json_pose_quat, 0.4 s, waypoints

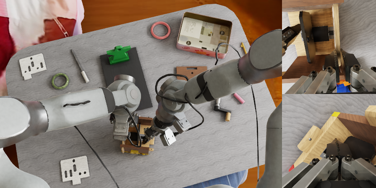R 323 -7 57, -18 45 -88, -34 81 48, 0. L 385 44 111, 0 1 -100, 37 93 1, 6. Camera 106 63 1254, 31 -9 -95, -26 -97 0
{"right": {"position": [0.323, -0.007, 0.057], "rotation": [0.043, 0.190, -0.950, -0.245], "gripper": 0.000}, "left": {"position": [0.385, 0.044, 0.111], "rotation": [0.001, 0.189, 0.982, 0.003], "gripper": 0.006}}

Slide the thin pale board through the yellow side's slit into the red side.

{"right": {"position": [0.321, -0.012, 0.051], "rotation": [0.044, 0.191, -0.952, -0.236]}, "left": {"position": [0.387, 0.043, 0.111], "gripper": 0.000}}
